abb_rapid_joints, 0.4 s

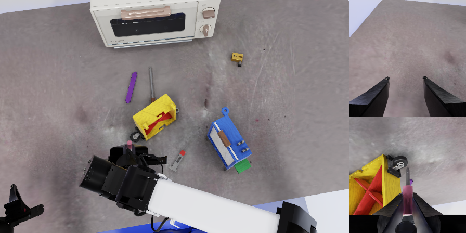R joints 63 123 104 -44 35 -119, 326 104 112, 66 6 -75, 7 99 14, 11. L joints 15 30 31 -30 0 0, 237 362 192, 85 22 -48, 25 -97 0, 40. Camera 153 10 764, 34 -4 -94, -14 -99 0
T_ROB_R: MoveAbsJ [62.9,123.0,103.8,-43.6,35.5,-119.0], vmax, fine, tool0;
T_ROB_R: g_MoveTo 11.4;
T_ROB_L: MoveAbsJ [14.5,30.3,31.2,-29.8,0.4,-0.3], vmax, fine, tool0;
T_ROB_L: g_MoveTo 40.2;

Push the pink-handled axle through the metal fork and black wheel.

T_ROB_R: MoveAbsJ [59.3,129.7,107.3,-38.7,39.8,-130.8], vmax, fine, tool0;
T_ROB_R: g_MoveTo 0.0;
T_ROB_L: MoveAbsJ [14.6,30.3,31.2,-29.8,0.4,-0.3], vmax, fine, tool0;
T_ROB_L: g_MoveTo 40.0;
